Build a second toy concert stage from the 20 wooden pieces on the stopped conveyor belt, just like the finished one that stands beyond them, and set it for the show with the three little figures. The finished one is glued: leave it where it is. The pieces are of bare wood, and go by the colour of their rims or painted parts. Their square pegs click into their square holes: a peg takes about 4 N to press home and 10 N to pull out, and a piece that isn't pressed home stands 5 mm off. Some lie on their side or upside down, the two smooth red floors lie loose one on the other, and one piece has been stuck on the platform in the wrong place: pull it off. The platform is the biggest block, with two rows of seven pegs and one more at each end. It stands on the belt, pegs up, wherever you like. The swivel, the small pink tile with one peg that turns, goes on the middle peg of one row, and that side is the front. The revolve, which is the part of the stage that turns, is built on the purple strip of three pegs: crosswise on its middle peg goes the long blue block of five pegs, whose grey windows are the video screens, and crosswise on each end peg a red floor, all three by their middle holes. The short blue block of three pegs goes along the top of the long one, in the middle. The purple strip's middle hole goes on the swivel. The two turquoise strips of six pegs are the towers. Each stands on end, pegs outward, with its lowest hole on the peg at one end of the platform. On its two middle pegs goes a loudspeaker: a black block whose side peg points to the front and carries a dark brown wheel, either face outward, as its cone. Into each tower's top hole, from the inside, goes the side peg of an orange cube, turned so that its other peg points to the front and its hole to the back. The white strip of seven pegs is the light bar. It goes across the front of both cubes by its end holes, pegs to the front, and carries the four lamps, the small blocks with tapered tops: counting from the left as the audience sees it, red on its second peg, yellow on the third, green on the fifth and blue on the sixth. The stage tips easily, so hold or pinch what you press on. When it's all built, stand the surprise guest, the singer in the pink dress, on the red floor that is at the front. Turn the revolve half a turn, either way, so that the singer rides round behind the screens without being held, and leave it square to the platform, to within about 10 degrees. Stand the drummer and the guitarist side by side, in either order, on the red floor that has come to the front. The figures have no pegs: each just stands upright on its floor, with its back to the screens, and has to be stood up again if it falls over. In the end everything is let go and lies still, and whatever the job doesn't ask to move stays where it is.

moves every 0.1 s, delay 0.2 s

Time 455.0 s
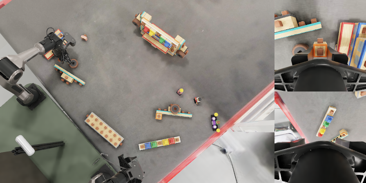C582 R501821208549582528451499587071 L395862347490599494428497569031

L497515493496499502490
L497511493496499502490
L498509494496499503490
L497509494496499503490
L497509494496499502490
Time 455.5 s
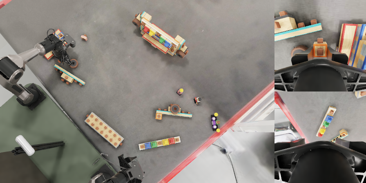C582 R501821208549582528451499587071 L394864346490599494428497569031

L497509494496499502490
L497507495496499502490
L498505496497500502490
L499502497
L499500498
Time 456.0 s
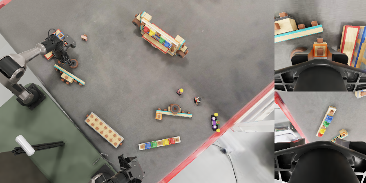C582 R501821208549582528451499587071 L394867345489599491427498568031

hold
hold
hold
hold
hold
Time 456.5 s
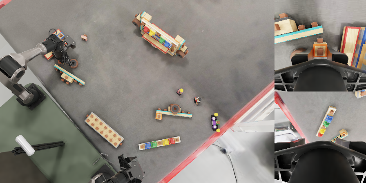C582 R501821208549582528451499587071 L394867345488599490427498568031

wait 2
L501502500500499499490
L500505499
L499506498
L499507498
L499506497
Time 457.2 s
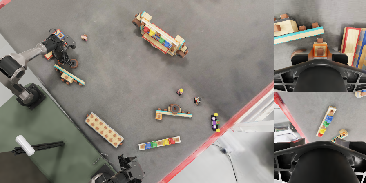C582 R501821208549582528451499587071 L394867344488599489427499568031

L499505496
L498503496
L498502496
L499501495
L499501494
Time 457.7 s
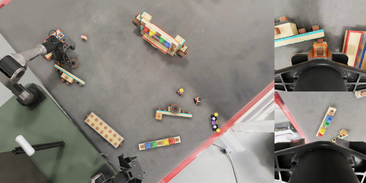C582 R501821208549582528451499587071 L393868343488599489427499568031

L499501493501498500490
L500501494
L501501494501497499490
L502501495
L502501495
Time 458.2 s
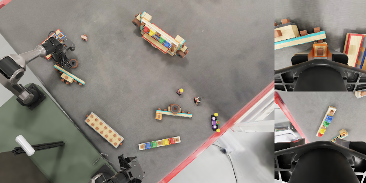C582 R501821208549582528451499587071 L392869341488599489426499567031

L503501495501498499490
L501501497501493499490
L500501498501489499490
L499501499501486499490
L498501499501484499490
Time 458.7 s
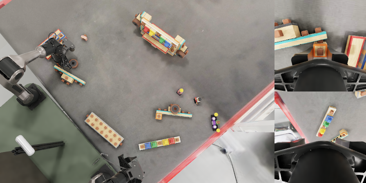C582 R501821208549582528451499587071 L392869340488599488422498563031

L498501499501484499490
L498501500501485499490
L498501499501488499490
L498501499501491499490
L498501499501493499490
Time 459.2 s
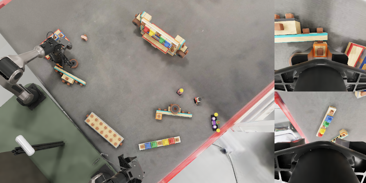C582 R501821208549582528451499587071 L392868340490599487412498548031

L498501498501495499490
L499501498501497499490
hold
hold
hold
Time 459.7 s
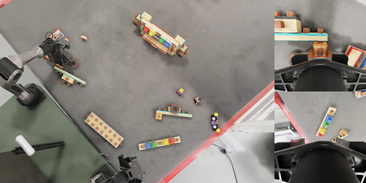C582 R501821208549582528451499587071 L391868339491599487410498543031

hold
hold
hold
hold
hold
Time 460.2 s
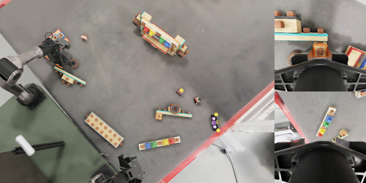C582 R501821208549582528451499587071 L391868339492599487409498542031

hold
L499500500499500500515
L499499500499501501515
L500499500499501501510
hold
L500491502
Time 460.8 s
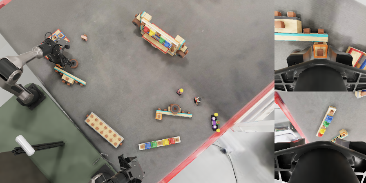C582 R501821208549582528451499587071 L391869339492599487409499542045

L501484502
L502470504500502500500
L503458506
L502462504502511500500
L501471501503519501500
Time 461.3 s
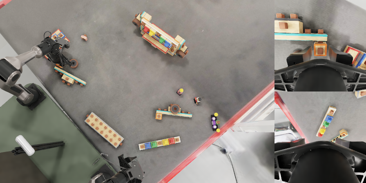C582 R501821208549582528451499587071 L391862339492599486409499542045

L500481500503524502500
L501486501504526503500
L501488502504526503500
L502489503504527502500
L502490503504527502500
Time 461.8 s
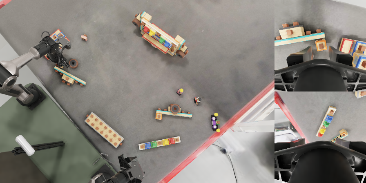C582 R501821208549582528451499587071 L392856338488599491424497565045

L501491503504527503500
L501492503503526504500
L500493502503526504500
L499494501502526505500
L498495501502526505500
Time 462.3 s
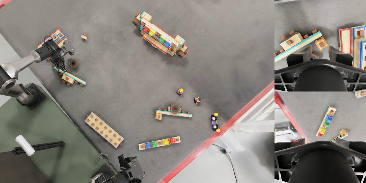C582 R501821208549582528451499587071 L393854337484599498450493586045

L496497500501526506500
L495498499501526507500
L495499499500527507500
L495499499500526508500
L495500500500526508500
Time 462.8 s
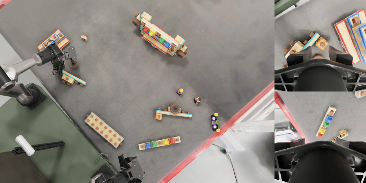C582 R501821208549582528451499587071 L392854336479598504482492598045

L496500500501526507500
L495502501500526508500
L496503501500526507500
L498503502500526507500
L498504502500526507500
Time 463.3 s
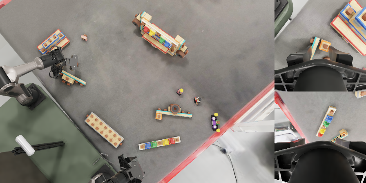C582 R501821208549582528451499587071 L390856334473596509515495599045

L498505503500522507500
L498506504500518506500
L498506504500515505500
L499505504501510505500
L499502505501507504500
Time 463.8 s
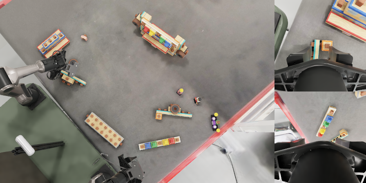C582 R501821208549582528451499587071 L390858333472595514540498592045

L499501505501504503500
L499500505501504503500
L499500505501503503500
L498500505501503503500
L499499504501503502500
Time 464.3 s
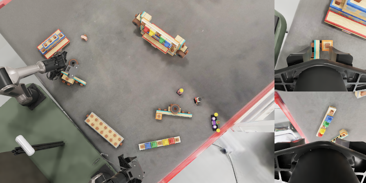C582 R501821208549582528451499587071 L390859333471594515543499590045

L500499503
L500499502
hold
hold
L500499500500500500539
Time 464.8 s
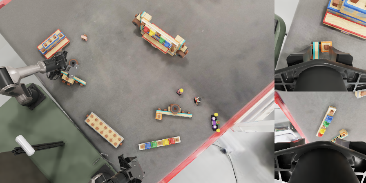C582 R501821208549582528451499587071 L389859334470594517546499589045

L500499500500500500539
L499507501500500500524
L498514502500500500505
L498515502
L496516502
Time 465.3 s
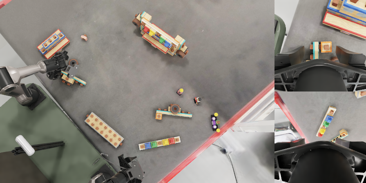C582 R501821208549582528451499587071 L389860334470594517546499589083

L495514501
L495514501
L496513500
L496512500
L496511500
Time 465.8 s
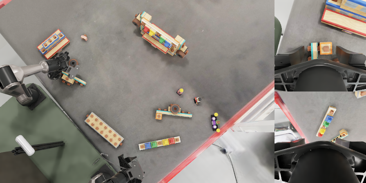C582 R501821208549582528451499587071 L389865335470594517548499588083

L495511500
L495509499
L496507499
L496504499
L497503499
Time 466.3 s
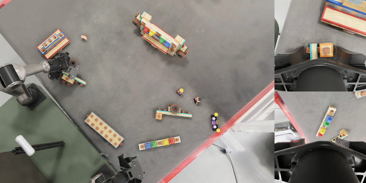C582 R501821208549582528451499587071 L389868335470594518548499588083

L496503499
L496503498
L497502499
hold
hold
hold
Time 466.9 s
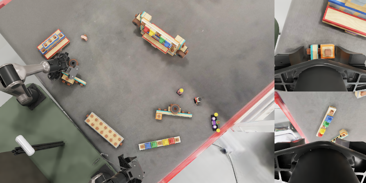C582 R501821208549582528451499587071 L388869335470594517546499589083

L500500499500500500494
L500500499500500500494
L500500500500500500488
L500500500500500500488
L501500500500500500488
L501500500500500500488
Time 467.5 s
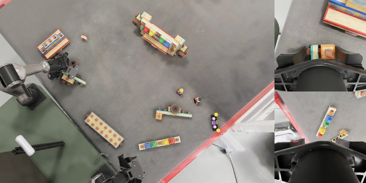C582 R501821208549582528451499587071 L387869335470594517546499589068

L500499500500500500488
L500500500500500500488
L500500500500500500488
L500500500500500500494
L500500500500500500494
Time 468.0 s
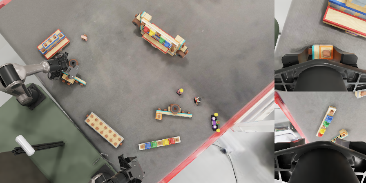C582 R501821208549582528451499587071 L388869335470594517546499589058

L500500500500500500494
L500500500500500500504
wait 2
L500500500500500500514
L500500500500500500514
L500500500500500500509
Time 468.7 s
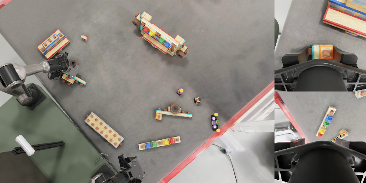C582 R501821208549582528451499587071 L388869335470594517546499589063

hold
L502493499
L503486498
L505474497
L508465496
L515462498498496495500
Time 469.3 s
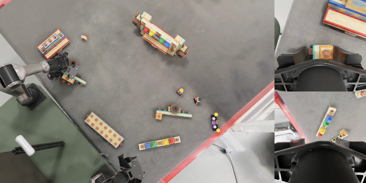C582 R501821208549582528451499587071 L388866335469594517545499589072

L521464500496492490500
L528474504495488486500
L530483506495487485500
L522490504496491489500
L521497504496492490500
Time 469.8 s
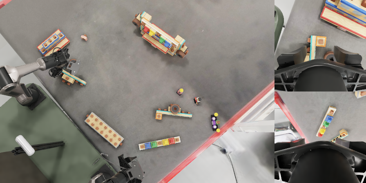C582 R501821208549582528451499587071 L396855336480597511535497594072

L521501505496492490500
L522501506497492489500
L521500506498494490500
L519501506499495491500
L517502506499496491500
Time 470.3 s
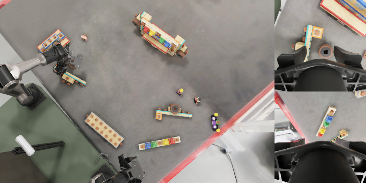C582 R501821208549582528451499587071 L402855337488599504524499597072

L517502506500496491500
L517501506500497492500
L516502506500497492500
L516502506500496492500
L515499505501497493500
